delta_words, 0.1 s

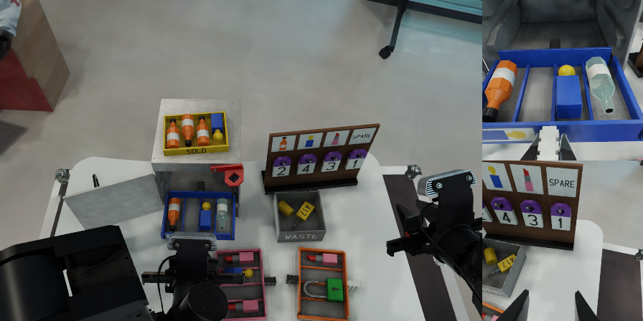R 283 578 313, -22 51 84, 97 0 25, 31. L -73 694 299, 0 32 95, 100 2 -1, 12. Camera 780, 1 82 58, 100 -1 0

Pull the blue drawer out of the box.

R right 0 tipaway 0 close 1 L left 3 up 2 near 33 tipaway 1 ccw 1 close 12
